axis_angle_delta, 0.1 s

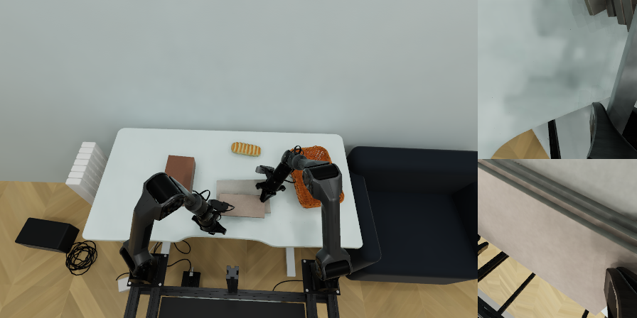R 298 -108 76, -41 41 -82, 21 -83 -52, 0. L 164 98 44, -1 -10 -100, -38 -92 9, 14. Camera -159 -10 1138, 52 1 -85, 4 -100 1

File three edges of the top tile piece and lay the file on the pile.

right position: 0.4 0.0 -0.4; rotation: -0.30 -0.89 -0.34 1.6
left position: 0.0 -3.7 0.0; rotation: -0.09 -0.09 -0.99 1.1; gripper: 0.7
